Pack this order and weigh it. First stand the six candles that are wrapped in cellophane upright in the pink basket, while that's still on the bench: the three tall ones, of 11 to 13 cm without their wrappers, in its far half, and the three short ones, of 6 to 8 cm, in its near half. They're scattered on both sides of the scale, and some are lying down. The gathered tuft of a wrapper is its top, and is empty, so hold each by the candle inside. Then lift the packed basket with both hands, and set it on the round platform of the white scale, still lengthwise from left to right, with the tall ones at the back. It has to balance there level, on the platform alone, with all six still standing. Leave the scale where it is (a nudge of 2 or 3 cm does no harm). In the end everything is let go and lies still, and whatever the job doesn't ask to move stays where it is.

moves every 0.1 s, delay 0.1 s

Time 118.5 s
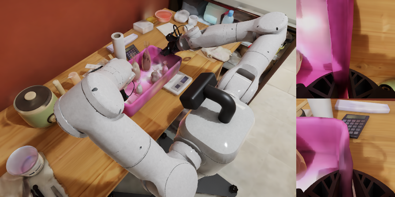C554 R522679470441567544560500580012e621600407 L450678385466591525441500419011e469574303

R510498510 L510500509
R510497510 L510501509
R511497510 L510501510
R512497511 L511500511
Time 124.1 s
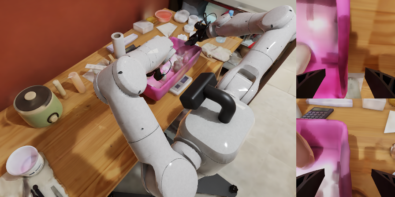C554 R564675493440567544559500581074e622590400 L489672410466591525441500420074e481583327

R499483500500500501507 L500484500500500500506
R499483501 L500484501
R499484501 L500485501
R499490501 L500491501
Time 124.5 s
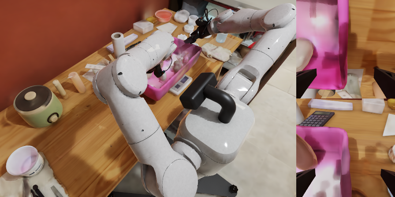C554 R564669493440567543559501581089e622588398 L489666410466591525440499420089e481581325

R499495501 L499496501
R499498500
hold
hold
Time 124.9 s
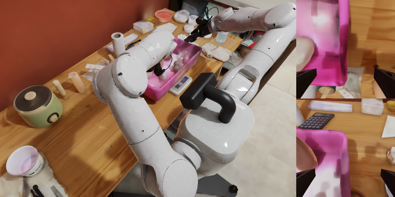C554 R564668493440567544559500581089e621587398 L489665410466590525440500420089e481581325

hold
hold
hold
hold
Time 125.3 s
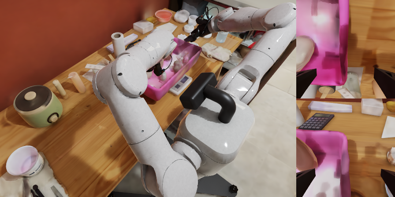C554 R564667493440567544559500580089e621587398 L489665410466590525441500420089e481581325

hold
hold
hold
hold
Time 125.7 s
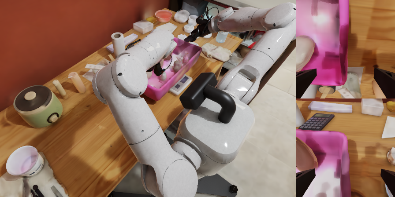C554 R564667493440567544559500580089e621587397 L489665410466590525441500420089e481581325

hold
hold
hold
hold
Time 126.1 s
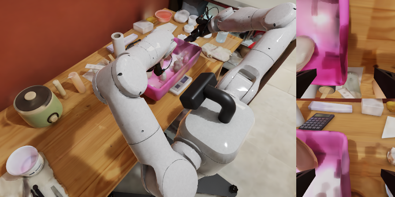C554 R564667493440567544559500580089e621587397 L489665410466590525441500420089e481581325

done
